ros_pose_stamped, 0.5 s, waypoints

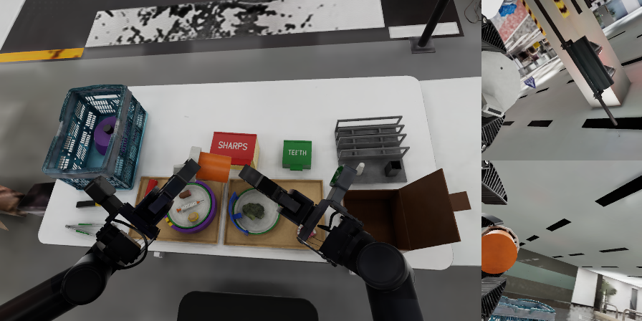R 372 -105 306, 51 81 29, 32 13 -94, 84. L 390 -16 318, 64 -72 27, -57 -20 80, 72. Camera 143 -205 858, 41 16 -90, 4 -99 -16
right_pose: {position: {x: 0.3721, y: -0.1054, z: 0.3057}, orientation: {x: -0.586, y: 0.108, z: -0.299, w: 0.746}}
right_gripper: {position: 0.0843}
left_pose: {position: {x: 0.3898, y: -0.0165, z: 0.3181}, orientation: {x: 0.603, y: 0.041, z: 0.487, w: 0.631}}
left_gripper: {position: 0.0721}

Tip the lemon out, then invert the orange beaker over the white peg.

right_pose: {position: {x: 0.3752, y: -0.0937, z: 0.3060}, orientation: {x: -0.567, y: 0.109, z: -0.295, w: 0.762}}
left_pose: {position: {x: 0.3899, y: -0.0033, z: 0.3345}, orientation: {x: 0.581, y: 0.072, z: 0.489, w: 0.646}}
left_gripper: {position: 0.0548}
